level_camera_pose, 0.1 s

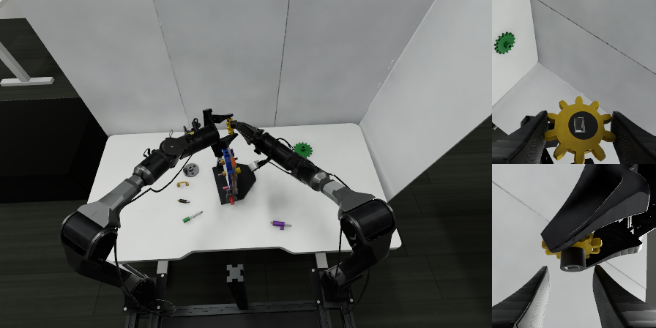R -27 610 542, -79 -18 59, -28 -75 -60, 37. L -63 613 552, 68 29 67, -19 -82 54, 55. Camera 970, -2 83 56, 100 2 0
R493653386421482559472425440037 L484653388568529567481418554055

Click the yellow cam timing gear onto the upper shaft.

R491652387421482559472425440037 L484653388568529567481418554014
